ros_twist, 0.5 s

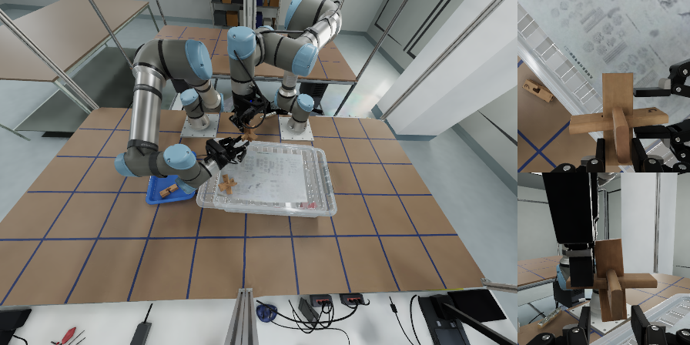R 415 -21 310, -74 67 -3, 67 74 -2, 42. L 374 -18 351, -1 0 -100, 72 -69 0, 28. Camera 870 7 819, -49 7 -87, 2 100 6

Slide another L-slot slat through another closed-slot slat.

right_twist: {linear: {x: 0.028, y: -0.236, z: -0.035}, angular: {x: -0.46, y: -0.14, z: -0.08}}
right_gripper: {position: 0.043}
left_twist: {linear: {x: 0.065, y: -0.096, z: -0.038}, angular: {x: 0.36, y: 0.24, z: 1.04}}
left_gripper: {position: 0.000}
